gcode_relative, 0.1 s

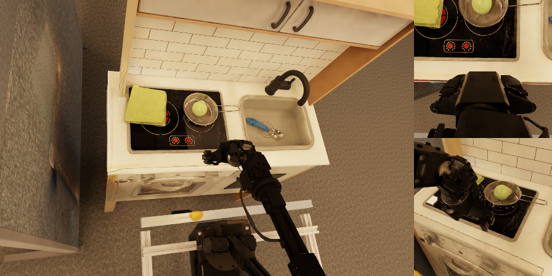R 196 -6 86, 36 4 -93, 5 -100 -2, 55. Camera -7 251 700, 35 -34 -87, -10 -94 32

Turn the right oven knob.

G91 G1 X-7.5 Y-0.4 Z-9.2 A0.2 B-1.9 C-0.8 S56.0
